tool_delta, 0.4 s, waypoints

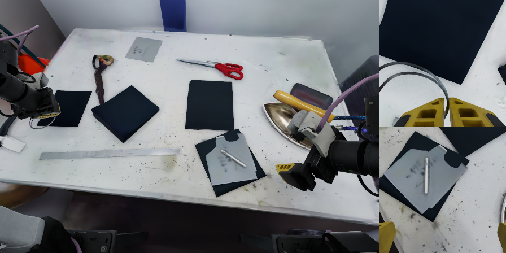R 227 403 154, -45 80 41, 61 -6 79, 94. L -435 470 312, -5 98 19, 93 -3 35, 4. Camera 555, -2 88 48, 100 2 0

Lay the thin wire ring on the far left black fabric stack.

R500500500500500500501 L559517532510495459496
